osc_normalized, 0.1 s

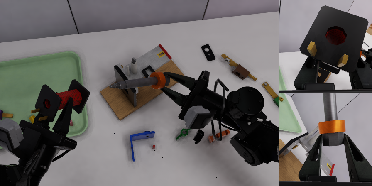R 355 -54 225, 56 82 12, 51 -46 73, 31. L 305 165 300, 86 -49 14, -50 -78 37, 34. Camera 71 47 912, 36 -5 -93, -14 -99 0

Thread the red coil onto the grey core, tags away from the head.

[0.000, 0.000, 0.000, 0.000, 0.000, 0.000, 1.00, 0.013, -0.014, 0.004, -0.011, -0.005, -0.002, 1.00]
